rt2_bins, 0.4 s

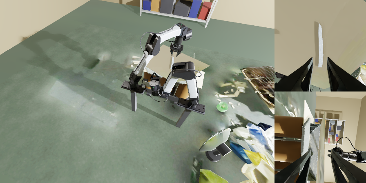R 105 102 92, 93 36 -5, 2 9 100, 51. L 338 0 173, 10 1 -100, 13 -99 0, 38. Camera -631 -46 877, 55 23 -81, 38 -93 0

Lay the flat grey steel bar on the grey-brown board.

0 128 128 128 130 129 128 122 127 129 127 129 129 128 153
